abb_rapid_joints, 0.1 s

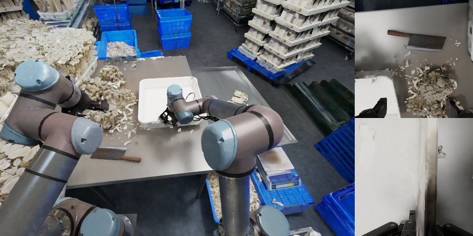R joints 111 -62 96 -132 -92 -74, 575 42 71, 14 2 -99, -99 -9 -14, 11. L joints 72 -125 113 -103 -81 -15, 378 365 407, 47 1 -89, 0 100 1, 88. Camera -97 45 917, 65 -2 -76, -2 -100 1
T_ROB_R: MoveAbsJ [110.6,-61.7,96.3,-132.3,-92.2,-74.4], vmax, fine, tool0;
T_ROB_R: g_MoveTo 10.9;
T_ROB_L: MoveAbsJ [72.1,-125.4,113.0,-103.3,-81.1,-15.3], vmax, fine, tool0;
T_ROB_L: g_MoveTo 87.6;

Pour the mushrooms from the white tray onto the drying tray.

T_ROB_R: MoveAbsJ [111.1,-61.5,97.1,-133.6,-92.7,-75.1], vmax, fine, tool0;
T_ROB_R: g_MoveTo 0.3;
